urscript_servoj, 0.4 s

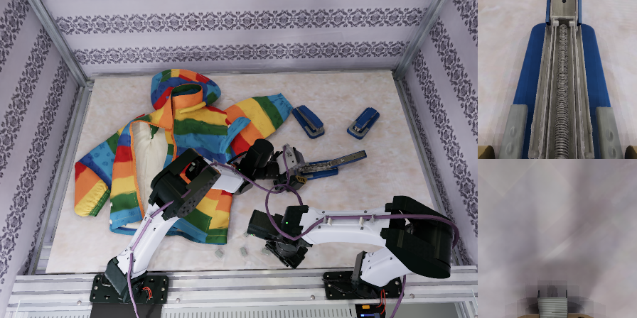R joints 68 84 42 -47 0 113, 81 -104 12, 0 0 -100, -71 -71 0, 10. L joints -45 137 77 35 31 13, 337 -178 11, 16 -91 -38, -98 -17 1, 59. Camera -150 8 953, 49 1 -87, -2 -100 -1
servoj([1.1801, 1.4734, 0.7325, -0.8232, 0.0041, 1.9729]) # right
rq_move(228) # right
servoj([-0.7837, 2.3932, 1.3425, 0.6075, 0.5347, 0.2340]) # left
rq_move(97) # left

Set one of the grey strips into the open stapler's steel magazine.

servoj([0.8753, 1.1692, 0.7502, -1.1181, -0.0825, 1.8028]) # right
rq_move(255) # right
rq_move(136) # left
